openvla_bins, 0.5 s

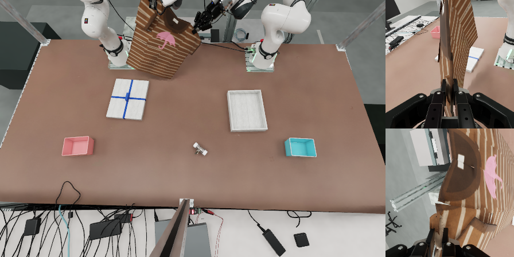R -157 -536 674, -25 -31 92, -22 94 26, 14. L 5 -527 888, -75 60 27, -47 -78 43, 13. Camera 1034, 0 -31 -95

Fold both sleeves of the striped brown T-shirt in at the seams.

128 128 128 128 128 128 1 127 129 127 127 128 128 0
